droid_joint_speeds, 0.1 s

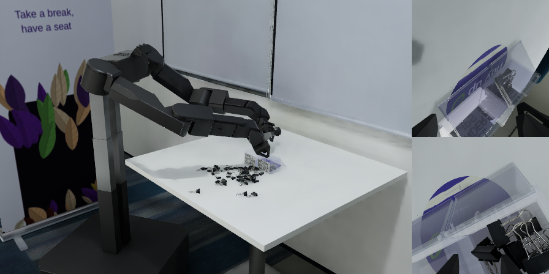R joints -65 -4 74 -33 -83 0 46, 627 101 72, 29 52 -80, 50 -80 -34, 28. L joints 45 -29 -29 49 113 35 -58, 598 264 58, 40 -72 -56, 62 -24 75, 60. Camera 987 -1670 802, -32 88 -34, 94 34 0

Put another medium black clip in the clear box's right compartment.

[0.03, 0.45, -0.01, -0.86, -0.01, -0.43, 0.24, 0.72, 0.00, 0.00, 0.00, 0.00, 0.00, 0.00, 0.00, 0.39]
